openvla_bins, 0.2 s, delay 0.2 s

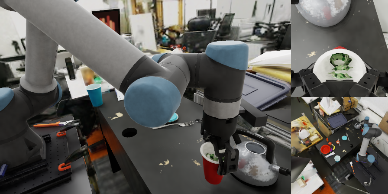R 186 170 440, 10 90 43, 8 42 -90, 71. Camera 462, -9 -90 -43

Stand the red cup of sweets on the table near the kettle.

128 128 128 128 128 128 213
